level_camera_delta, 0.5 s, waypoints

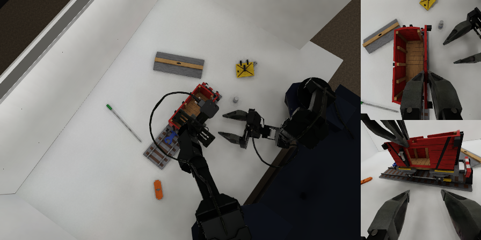R 162 1218 245, -92 30 25, 31 18 93, 66. L 57 1132 243, 21 87 45, 77 14 -63, 5. Camera 1280, 0 98 21, 100 0 0

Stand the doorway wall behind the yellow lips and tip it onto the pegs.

R500500500500500500499 L502504502500500500495
